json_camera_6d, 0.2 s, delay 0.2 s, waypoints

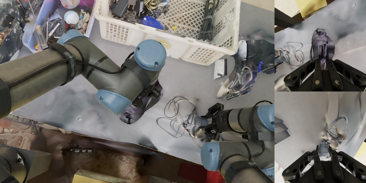R 263 123 880, -35 18 92, -24 93 -27, 38. L 10 0 808, -7 29 96, -84 -53 9, 18. Camera 849, 16 -23 -96
{"right": {"position": [0.263, 0.123, 0.880], "rotation": [0.905, 0.313, 0.288, -0.238, 0.933, -0.269], "gripper": 0.038}, "left": {"position": [0.010, 0.000, 0.808], "rotation": [-0.536, 0.796, -0.280, -0.841, -0.532, 0.095], "gripper": 0.018}}

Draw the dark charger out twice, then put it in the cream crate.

{"right": {"position": [0.409, 0.179, 0.890], "rotation": [0.895, 0.346, 0.280, -0.272, 0.924, -0.269], "gripper": 0.000}, "left": {"position": [0.010, 0.000, 0.808], "rotation": [-0.536, 0.795, -0.285, -0.841, -0.533, 0.094], "gripper": 0.000}}
